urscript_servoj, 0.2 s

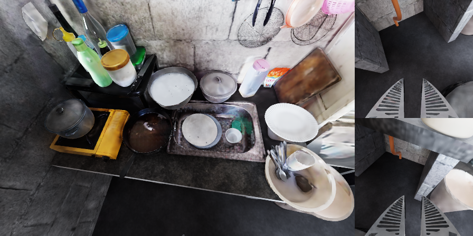R joints -73 -13 -10 -123 -6 -55 5, 474 -198 -86, 67 6 -74, 29 -94 19, 39. L joints 59 20 15 -110 4 70 -13, 452 219 -158, 43 -5 -90, -41 -90 -15, 42. Base. Camera 610 218 764, 50 14 -86, 13 -99 -8
servoj([-1.2742, -0.2336, -0.1722, -2.1424, -0.1119, -0.9671, 0.0849]) # right
rq_move(171) # right
servoj([1.0335, 0.3506, 0.2642, -1.9271, 0.0711, 1.2193, -0.2311]) # left
rq_move(165) # left
set_base([0.000, 0.000, 0.0000])

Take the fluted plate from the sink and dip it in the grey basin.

servoj([-1.2826, -0.3147, -0.2059, -2.2308, -0.1413, -0.9704, 0.1164]) # right
rq_move(168) # right
servoj([0.9607, 0.4801, 0.3585, -1.9642, 0.0766, 1.2560, -0.3219]) # left
rq_move(163) # left
set_base([0.000, 0.000, -0.0004])
